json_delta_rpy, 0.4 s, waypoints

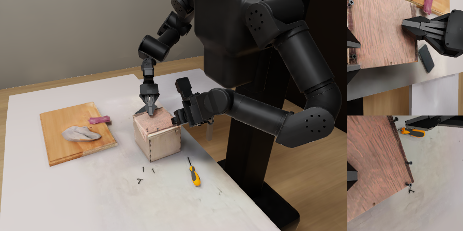R 237 -144 165, 23 60 -76, 93 -36 0, 0. L 176 -11 181, -3 -74 -67, -100 4 1, 23. Camera 597 752 749, -39 -75 -53, -89 47 0

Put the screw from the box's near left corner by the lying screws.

{"right": {"rotation": {"roll": -0.2, "pitch": 0.1, "yaw": -0.1}}, "left": {"position": {"x": 0.6, "y": -16.1, "z": -16.0}, "rotation": {"roll": 0.3, "pitch": 0.1, "yaw": -0.4}, "grip": 0.14}}
